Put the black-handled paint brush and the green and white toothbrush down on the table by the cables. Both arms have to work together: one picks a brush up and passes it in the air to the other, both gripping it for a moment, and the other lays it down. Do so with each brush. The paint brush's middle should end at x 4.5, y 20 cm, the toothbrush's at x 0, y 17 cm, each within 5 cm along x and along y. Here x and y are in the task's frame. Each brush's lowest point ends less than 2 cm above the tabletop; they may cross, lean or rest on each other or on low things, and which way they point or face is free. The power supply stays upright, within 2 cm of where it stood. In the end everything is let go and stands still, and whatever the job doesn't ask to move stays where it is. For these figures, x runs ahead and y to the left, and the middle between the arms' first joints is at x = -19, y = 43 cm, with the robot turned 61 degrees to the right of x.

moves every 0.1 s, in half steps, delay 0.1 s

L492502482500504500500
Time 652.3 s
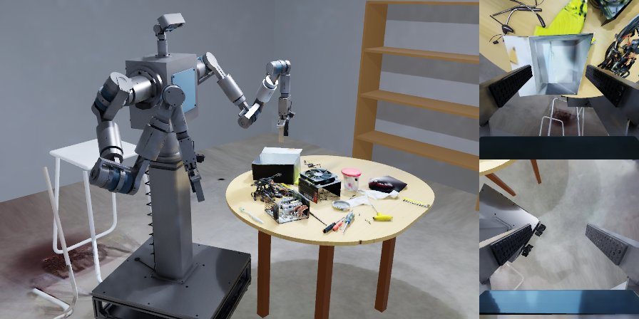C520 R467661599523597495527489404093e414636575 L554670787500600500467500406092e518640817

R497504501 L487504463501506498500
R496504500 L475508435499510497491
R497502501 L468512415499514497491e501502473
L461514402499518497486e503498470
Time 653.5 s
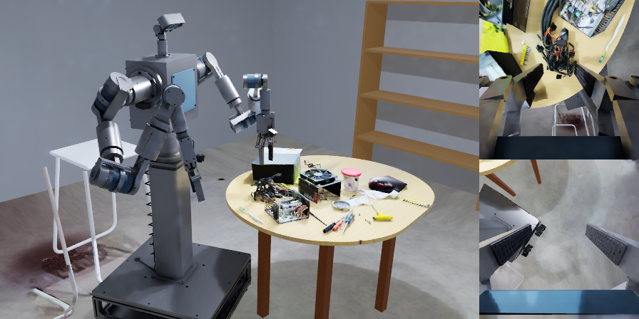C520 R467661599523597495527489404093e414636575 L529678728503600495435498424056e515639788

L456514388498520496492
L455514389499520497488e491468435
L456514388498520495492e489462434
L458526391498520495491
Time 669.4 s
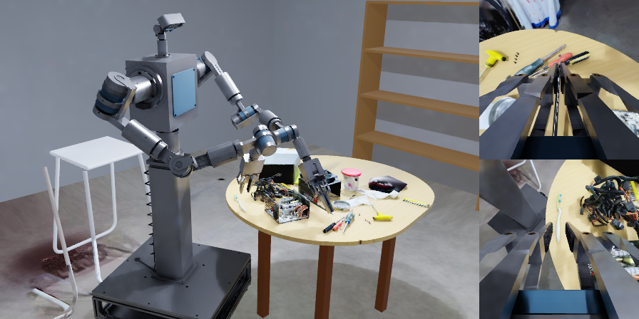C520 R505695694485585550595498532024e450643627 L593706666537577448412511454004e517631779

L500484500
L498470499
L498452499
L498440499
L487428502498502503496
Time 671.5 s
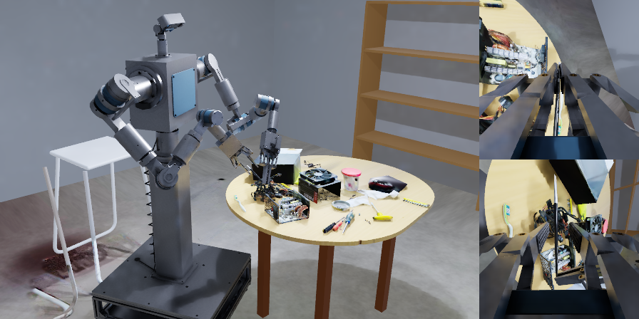C520 R516682721555575536573435522038e431659636 L527685688485575436415457469004e511648811

R516520509
R506510506e505498491
Re505496491
hold
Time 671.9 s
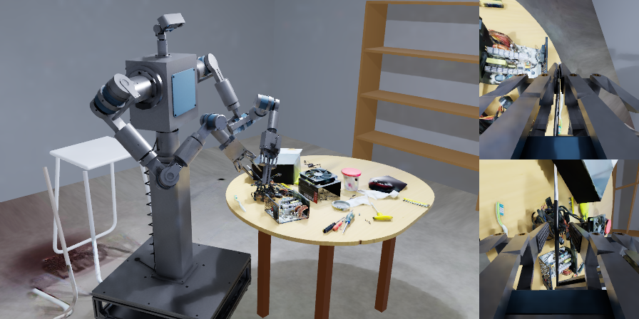C520 R518686722555575535573436522038e431659636 L527685688485575436415457469004e511648811

hold
hold
R495502497500500500486
R491502495500500500486
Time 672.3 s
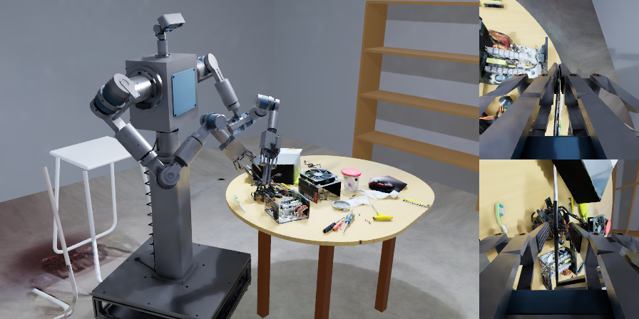C520 R518686722555575536573435522036e431659636 L527685688485575436415457469004e511648811

R495502497500500500467
R498502499500500500476
R498502499500500500489
R500500500500500500494
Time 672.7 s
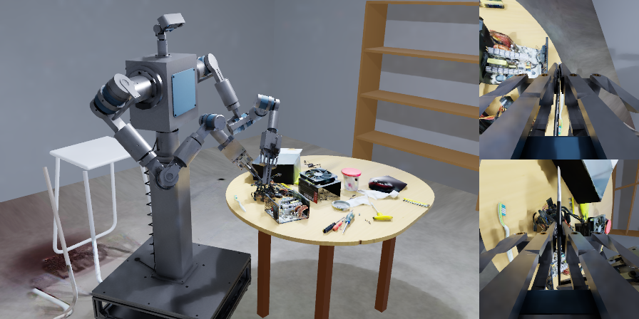C520 R517686722555575536573436522007e431659635 L528685688485575436415457469004e511648811

R500500500500500500494
R499500502500500500494
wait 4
L500500500500500500521
L500500500500500500521
L500500500500502500516
hold
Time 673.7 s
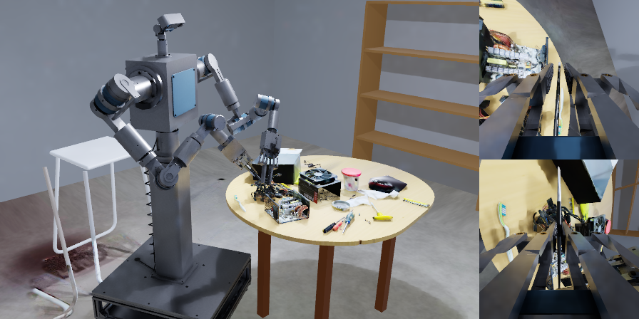C520 R517686722555575536573435522007e431659635 L528685688485575436415457469022e511648811

hold
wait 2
L503488511
L504476521
R492508507499500506494 L514464536
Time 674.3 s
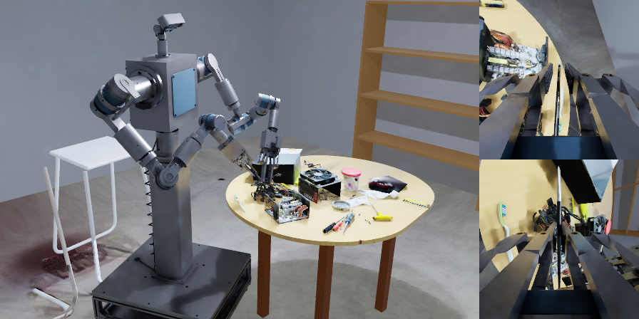C520 R517686722555575536573435522007e431659636 L528683690485576436415457469023e512647812

R480516514496500511494 L523456545
R470524524492500523494 L548466550
R462530531490500534494 L566476554
R460538535490500538494 L566482549
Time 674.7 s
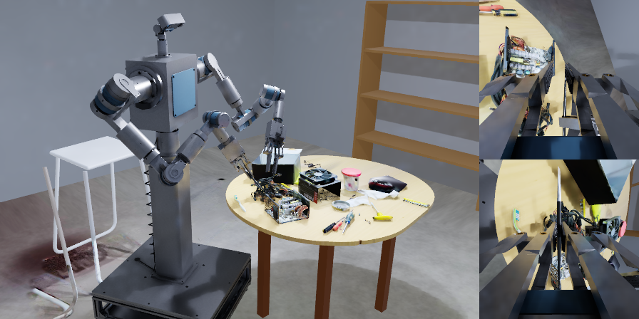C520 R512692725544584531581448525007e435656642 L535675700485575436415457470023e516643818

R461550533488500541494e555452557 L560486541
R472552525487500539494e557448546 L543490529
R483554513488500537494 L529494521
R492552507490500529494 L515498511
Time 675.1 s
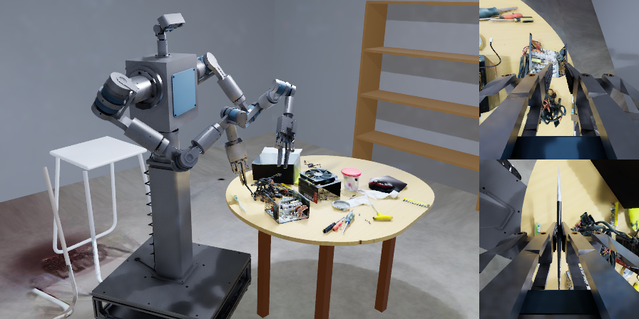C520 R505703730517596523593477528007e445647654 L547673708485575436415457469023e520639822

R495548504493500521494 L503498502
R499540502497500510494
R501534503
R499524502
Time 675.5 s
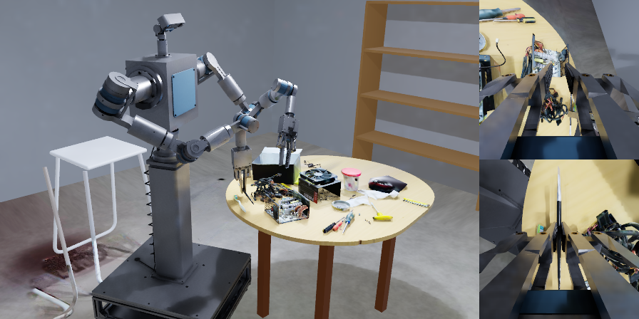C520 R504713731505598519595490529007e449642660 L548672708485575436415457469023e520638823

R500514500e506498490
R500506500e508496491
hold
R501500498500500500516
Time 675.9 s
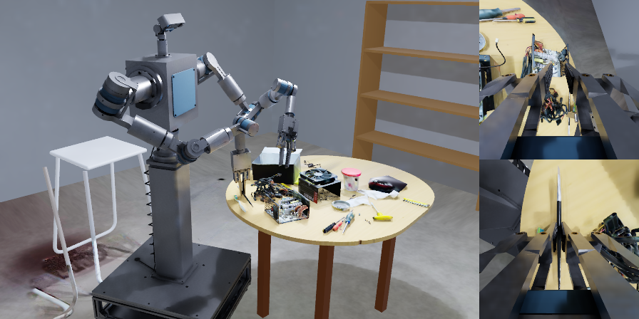C520 R504715732504598519595490529006e449643659 L548672708485575436415457469023e520638823

R501500498500500500516
R500500500500500500513
hold
hold
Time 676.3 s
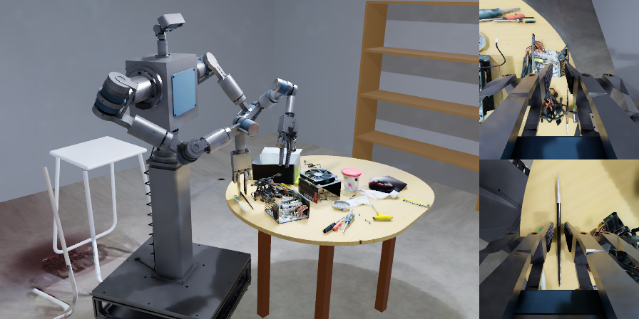C520 R504716732504598519595490529020e449643659 L548672708485575436415457469023e520638823

hold
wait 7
R500480500
R500458500
R500432500
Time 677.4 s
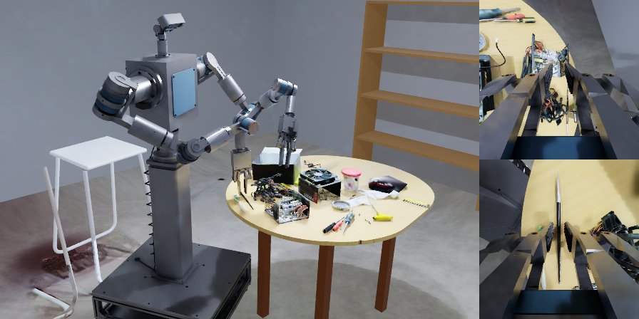C520 R504713732504598519595490529020e450642659 L548672708485575436415457469023e520638823

R500414500
R502430501
R502450501
R500476500
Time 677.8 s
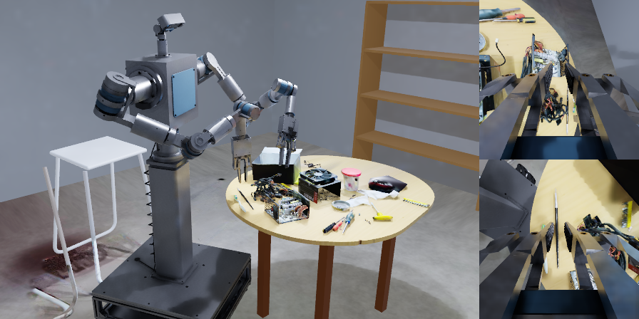C520 R504699731504598519595490528020e454637658 L548672708485575436415457469023e520638823

R500494500
hold
hold
hold
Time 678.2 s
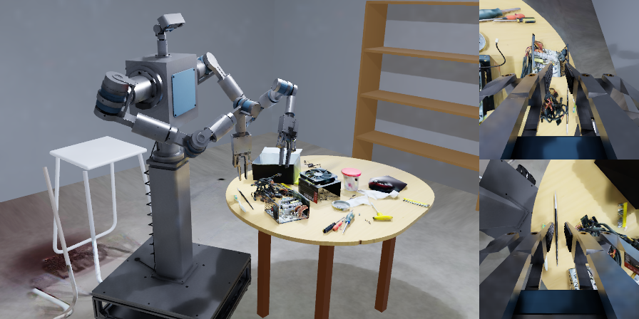C520 R504696731505598519595490529020e456635657 L548672708485575436415457469023e520638823

hold
hold
hold
hold
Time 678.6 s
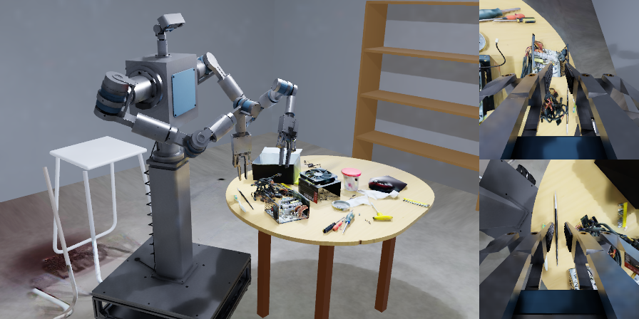C520 R504696731505598519595490529020e456635657 L548672708485575436415457469023e520638823

hold
hold
hold
hold
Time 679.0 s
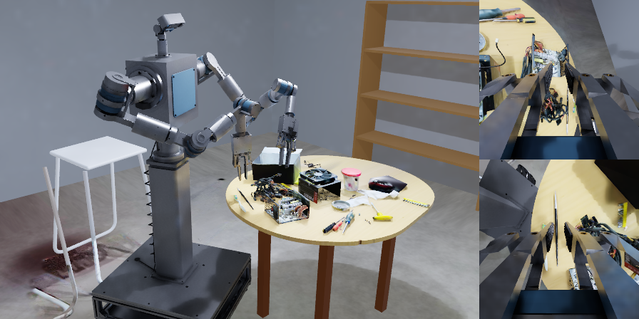C520 R504696731505598519595490529020e456635657 L548672708485575436415457469023e520638823

hold
hold
hold
hold
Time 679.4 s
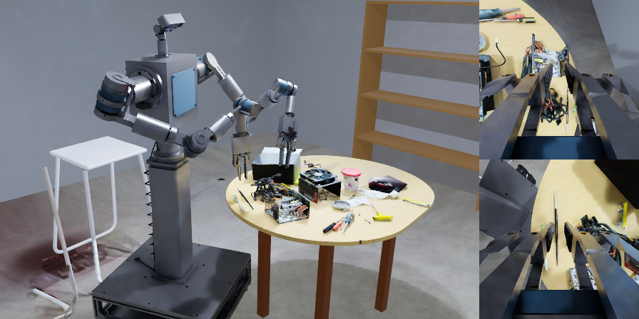C520 R504696731505598519595490529020e456635657 L548672708485575436415457469023e520638823

done
